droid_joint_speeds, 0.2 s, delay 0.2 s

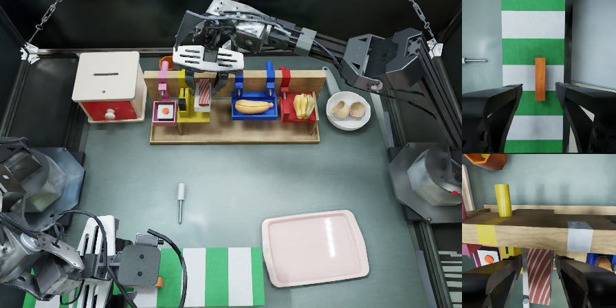R joints -22 44 -46 3 82 69, 202 79 118, 0 18 -98, -1 -98 -18, 38. L joints -45 -7 18 15 65 -51, -225 182 192, -1 -34 -94, -100 0 1, 38. Camera -289 26 770, 44 -1 -90, -2 -100 1

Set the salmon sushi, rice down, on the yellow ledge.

[0.00, -0.02, 0.03, 0.00, -0.02, 0.00, 0.49, 0.00, 0.00, 0.00, 0.00, 0.00, 0.00, 0.40]
